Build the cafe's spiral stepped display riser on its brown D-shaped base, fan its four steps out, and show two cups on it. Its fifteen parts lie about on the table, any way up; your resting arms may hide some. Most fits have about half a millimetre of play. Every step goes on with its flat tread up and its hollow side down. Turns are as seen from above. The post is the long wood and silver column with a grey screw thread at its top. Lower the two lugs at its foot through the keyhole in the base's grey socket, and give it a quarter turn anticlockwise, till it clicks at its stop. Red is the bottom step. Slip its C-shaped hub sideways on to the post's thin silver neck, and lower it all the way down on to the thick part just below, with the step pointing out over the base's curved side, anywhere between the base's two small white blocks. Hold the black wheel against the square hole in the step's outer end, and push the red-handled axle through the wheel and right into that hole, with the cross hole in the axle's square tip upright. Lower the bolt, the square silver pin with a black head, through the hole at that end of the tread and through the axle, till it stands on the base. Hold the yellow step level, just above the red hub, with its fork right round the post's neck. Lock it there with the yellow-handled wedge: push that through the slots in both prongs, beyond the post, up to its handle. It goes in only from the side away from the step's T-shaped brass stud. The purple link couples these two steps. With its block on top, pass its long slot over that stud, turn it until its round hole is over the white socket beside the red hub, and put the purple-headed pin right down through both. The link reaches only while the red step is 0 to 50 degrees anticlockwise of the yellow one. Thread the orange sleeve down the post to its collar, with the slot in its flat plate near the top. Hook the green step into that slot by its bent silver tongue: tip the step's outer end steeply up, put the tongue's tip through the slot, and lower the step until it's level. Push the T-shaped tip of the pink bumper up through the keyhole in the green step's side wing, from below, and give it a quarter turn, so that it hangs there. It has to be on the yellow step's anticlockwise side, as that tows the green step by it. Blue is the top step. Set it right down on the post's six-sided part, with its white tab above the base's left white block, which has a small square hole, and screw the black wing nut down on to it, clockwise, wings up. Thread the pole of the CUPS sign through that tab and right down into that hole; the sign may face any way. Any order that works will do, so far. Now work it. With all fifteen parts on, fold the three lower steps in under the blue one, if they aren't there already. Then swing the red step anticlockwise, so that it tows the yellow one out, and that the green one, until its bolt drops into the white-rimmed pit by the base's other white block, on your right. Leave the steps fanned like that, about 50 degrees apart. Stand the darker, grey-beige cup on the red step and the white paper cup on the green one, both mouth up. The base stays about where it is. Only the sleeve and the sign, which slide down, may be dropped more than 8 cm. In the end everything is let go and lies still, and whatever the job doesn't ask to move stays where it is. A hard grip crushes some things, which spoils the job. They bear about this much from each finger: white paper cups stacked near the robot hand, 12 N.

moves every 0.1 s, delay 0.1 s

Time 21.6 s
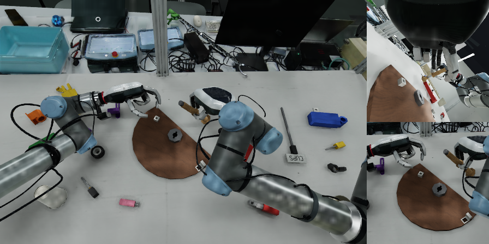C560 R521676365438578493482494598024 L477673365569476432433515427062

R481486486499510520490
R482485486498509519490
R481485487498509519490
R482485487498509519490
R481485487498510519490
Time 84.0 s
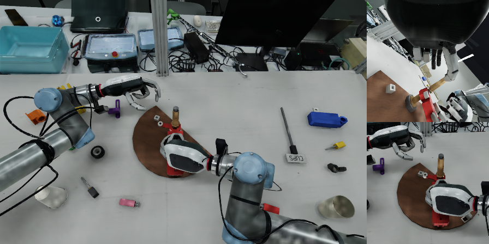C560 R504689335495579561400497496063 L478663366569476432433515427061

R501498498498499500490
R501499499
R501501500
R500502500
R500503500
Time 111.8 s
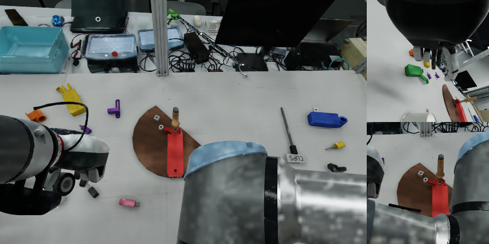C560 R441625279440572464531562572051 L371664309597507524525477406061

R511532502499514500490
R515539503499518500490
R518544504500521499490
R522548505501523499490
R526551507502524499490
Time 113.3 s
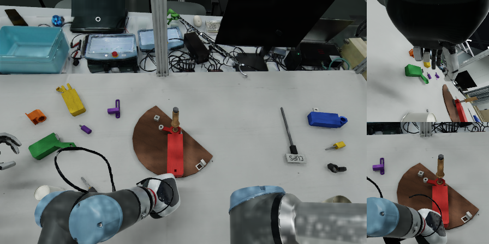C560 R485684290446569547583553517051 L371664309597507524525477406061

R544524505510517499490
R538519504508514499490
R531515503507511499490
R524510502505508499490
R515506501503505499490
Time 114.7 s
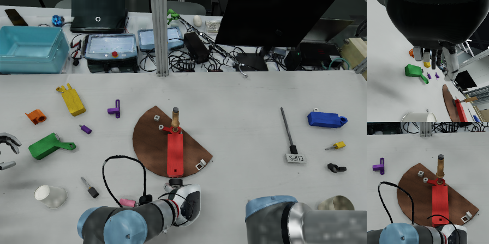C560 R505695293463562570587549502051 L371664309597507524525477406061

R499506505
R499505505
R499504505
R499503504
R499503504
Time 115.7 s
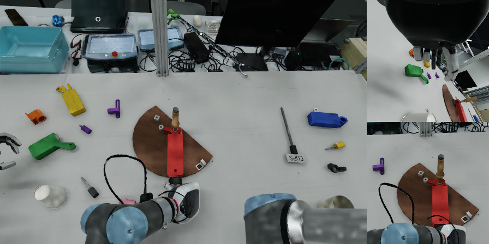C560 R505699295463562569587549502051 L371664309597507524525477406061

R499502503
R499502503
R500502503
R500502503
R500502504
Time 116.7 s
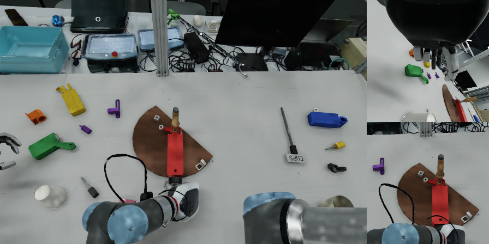C560 R505701296463562569587549502051 L371664309597507524525477406061

hold
hold
hold
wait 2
L513482504499505495500
L527465507498509490500
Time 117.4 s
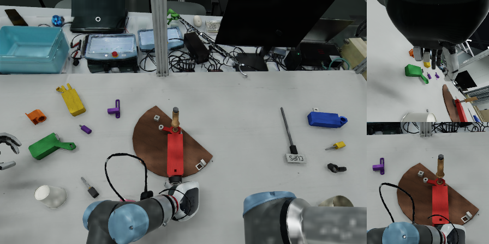C560 R505701297463562570587550502051 L372664309597506524525476406061

L537449511498513486500
L538450510498513486500
L524467507499508491500
L510485503500503496500
hold
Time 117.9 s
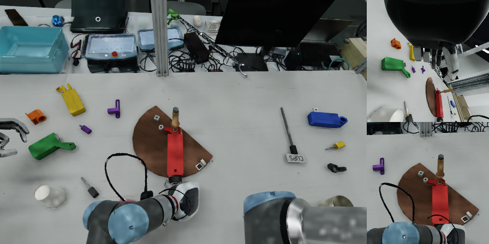C560 R505701297463562570587550502051 L385646313599490508505471404061

hold
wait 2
L503502502
L511509506500503498500
L523518513500507496500
L536527519500512493500
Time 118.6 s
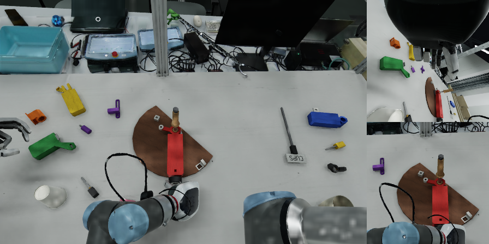C560 R505701297463562570587550502051 L387648314599489507503471404061

L548531524500515491500
L557534527500518490500
L566535528500520489500
L573534527500522489500
L577531525501524489500
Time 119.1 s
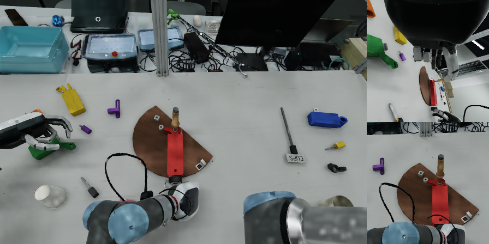C560 R505701297463562570587550502051 L410662325595475481474473407061

L579527522502525490500
L578523519503525490500
L576518515503525491500
L572513511503524493500
L566508507504523494500
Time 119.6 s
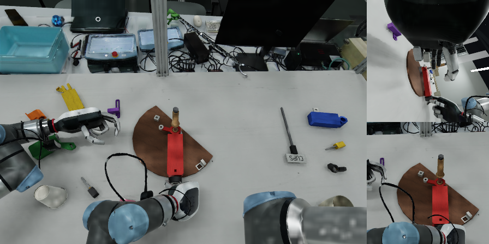C560 R505701297463562570587550502051 L445673334576463446438483424061

L559504503504520495500
L550502501504518496500
L541500499503515497500
L530500499503511498500
L518499499502507499500
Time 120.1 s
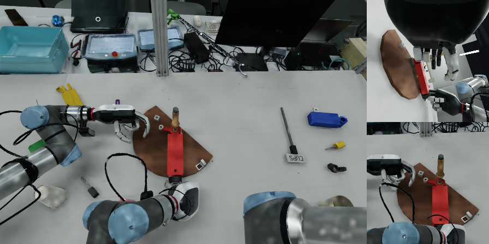C560 R505701297463562570587550502051 L468675335555462425418492444061

L508500499501503500500
L502500500
hold
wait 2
R500501500500499501490
R499502500
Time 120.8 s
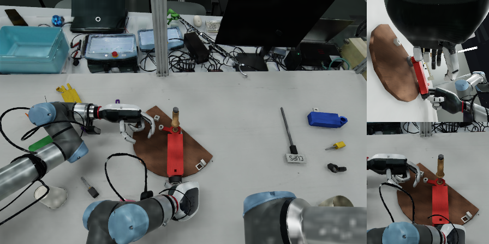C560 R505701297463562569587550502051 L471675335551463422415493447060

R500503500
R502504500
R501503500
R501504500
R500504501
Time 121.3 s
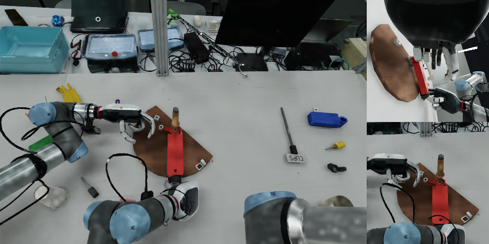C560 R504702297462561569586551503051 L471675335551463422415493447060

R500503501
R500503501
R500503501
R500504501
R500503501
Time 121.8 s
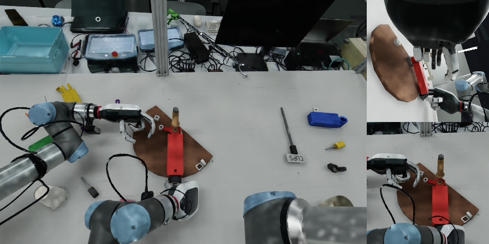C560 R504704297462561569586551503051 L471675335551463422415493447060

R500503501
R501502500
R500502500
R500502500
R501504500
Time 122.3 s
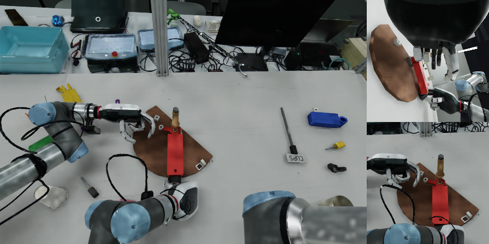C560 R504705298462561569586551503051 L471675335551463422415493447060

R501504500
R500503500
R500500500
hold
R501499500
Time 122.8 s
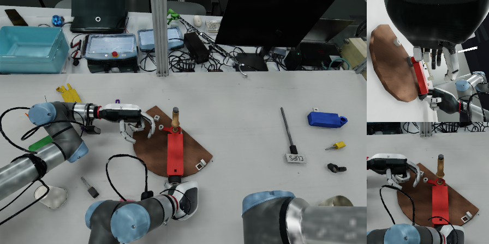C560 R504705298462561569586551503051 L471675335551463422415493447060

R503500500
R503501500
R503501500500500499514
R502501500500500499510
R502501500500500500510
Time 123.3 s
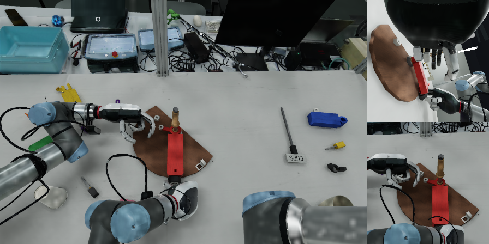C560 R504705298462561569586551503052 L471675335551463422415493447060

hold
hold
hold
R500499499500500500518
R500499499500500500518
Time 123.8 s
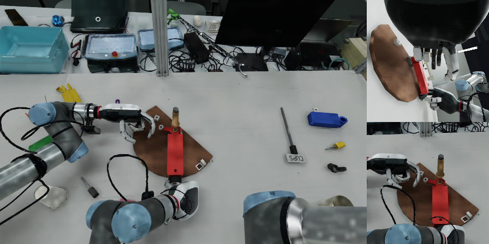C560 R505705298462561569586551503054 L471675335551463422415493447060

R504492491500500500512
R509486483500500500505
R513480476500500500505
R513481476500500500505
R513481476500500499505
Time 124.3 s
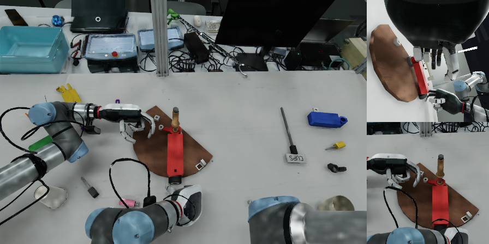C560 R507700292462561569586551503063 L471675335551463422415493447060

R513481476
R509488484
R504495493
hold
hold
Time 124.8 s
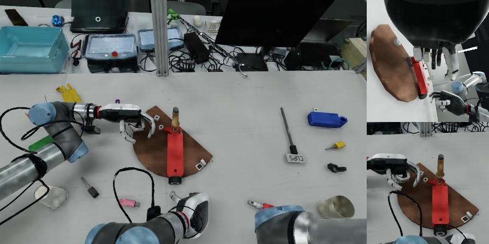C560 R511694285462561569587550503064 L471675335551463422415493447060

hold
R508486507498493497496
R517472514496487493500
R525461520495482490492
R525461520495483489493
R525461520495483489489
R525461521495483489492
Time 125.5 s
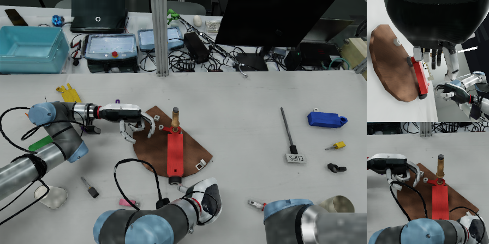C560 R519681291457570557590540519058 L471675335551463422415493447060

R525461521495482489495
R525461520495482490500
R525461520495482489500
R526461520495483490500
R517475514497489493500
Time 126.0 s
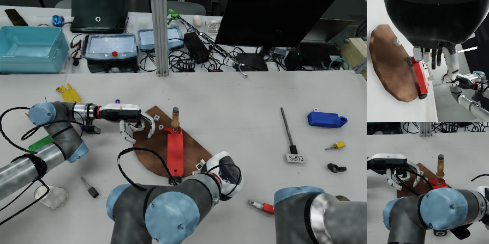C560 R530664300456581538587528541050 L471675335551463422415493447060

R508488506498496497500
hold
hold
hold
hold
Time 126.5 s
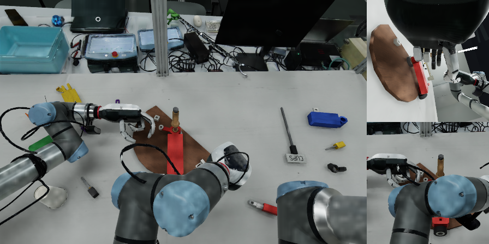C560 R533659303457584533585525546050 L471675335551463422415493447060

R504505498500498499500
R517520490498493495500
R536540479496486489500
R557557468493480483500
R574564461492475478500
R587563458491471476500
R594555458491469474500
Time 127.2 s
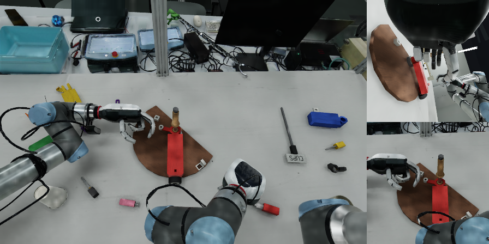C560 R554679291471594516574512566050 L471675335551463422415493447060

R595544463491469475500
R590531470492471476500
R578519479493474479500
R560510486495479483500
R538505492496487489500
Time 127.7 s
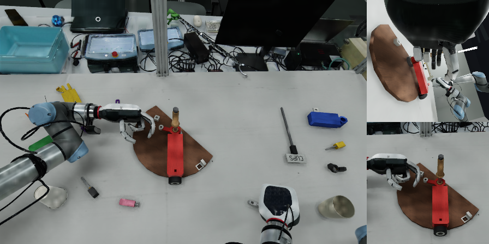C560 R593695278505600498541500591050 L471675335551463422415493447060

R517502496498494496500
R504501499
hold
hold
hold
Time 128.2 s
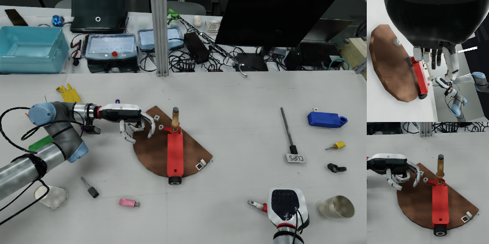C560 R600696276511599496533500594050 L471675335551463422415493447060

R501505499
R501509499
R501511499
R501510500
R500508500
R500508500
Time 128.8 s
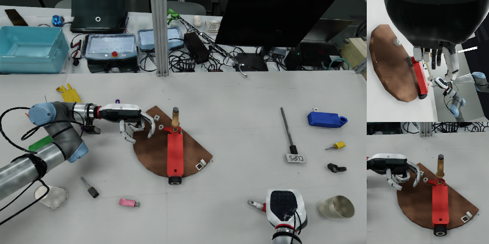C560 R600699276511599496533500594050 L471675335551463422415493447060

R500507500
R500507501
R500506501
R500505501
R500504500
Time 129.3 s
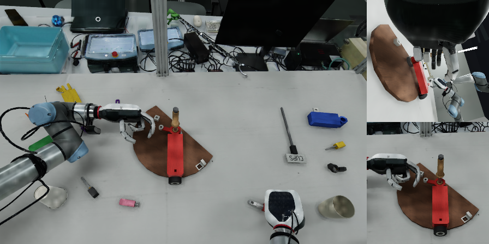C560 R600702276511599496533500594049 L471675335551463422415493447060

R500504500
R500504500
R500504500
R500503500
R500503500
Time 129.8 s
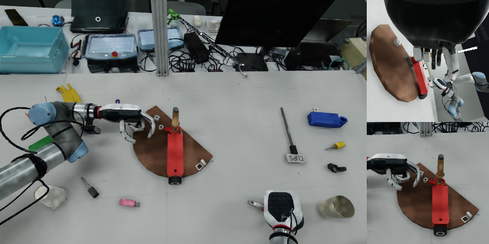C560 R600704276511599496533500595049 L471675335551463422415493447060

R500503500
R500503500
R500503500
R500503500
R500503501
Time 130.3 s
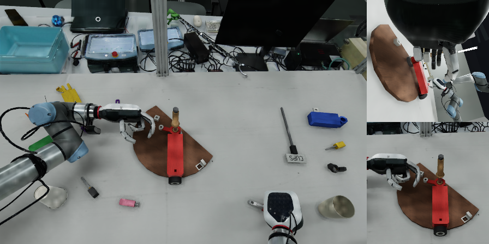C560 R601705276511599496533500595049 L471675335551463422415493447060

R500503501
R500503501
R500503500
R500502500
R500501500501500500460
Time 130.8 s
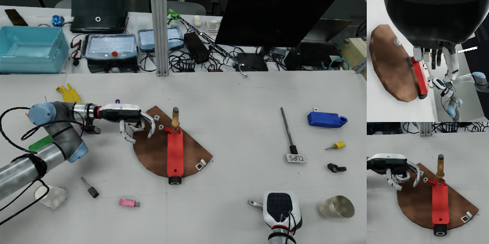C560 R601706276511599496533500594049 L471675335551463422415493447060

R499501500501500500460
R500500500500500499480
R500500500500500499480
R500500500500501500480
hold
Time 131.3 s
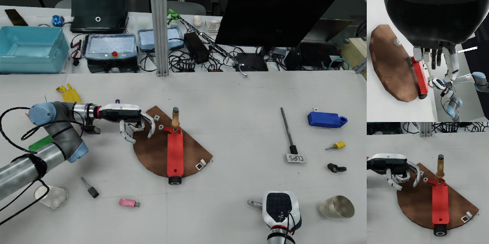C560 R600707276512599496533500594026 L471675335551463422415493447060

hold
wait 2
R500486500
R500471500
R499471506500502500490
R499483510500504500490
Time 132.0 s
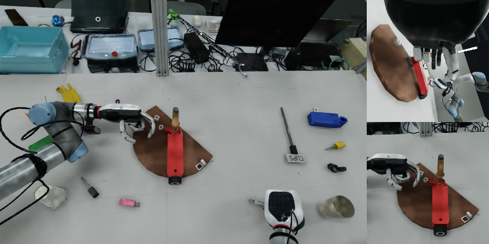C560 R600701276511599496534500594026 L471675335551463422415493447060

R498492515500506500490
R497492514500507500490
R497492515500507500490
R498494510500505500490
R498497511500505500490
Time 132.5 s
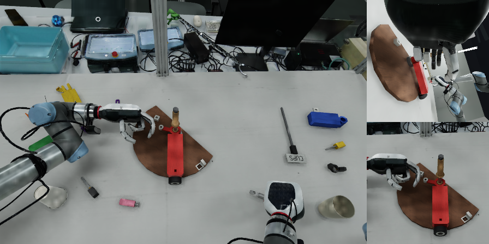C560 R599696282511599495542500591026 L471675335551463422415493447060

R497500513500505500490
R496501517501507500490
R496501517501507500490
R496501516500508500490
R496500516500507500490
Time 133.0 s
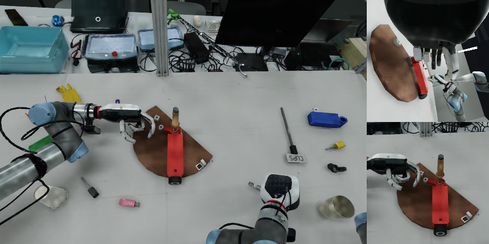C560 R598696288510599495551499586026 L471675335551463422415493447060

R496501516500507500490
R497501516500507500490
R496501517500507501490
R496500517500507501490
R496500517501507500490
